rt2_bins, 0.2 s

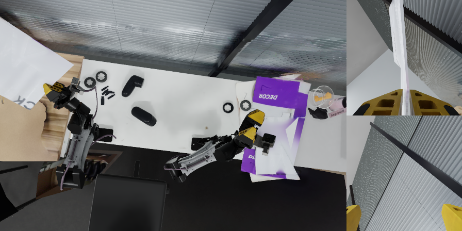R 99 -350 539, 49 -9 87, 75 -47 -47, 79. L 168 420 387, 45 67 59, 72 11 -69, 5. Camera 6 -6 1390, 10 -7 -99, 10 -99 8

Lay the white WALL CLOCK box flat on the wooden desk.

0 128 128 128 128 128 128 39 131 138 116 118 137 139 255
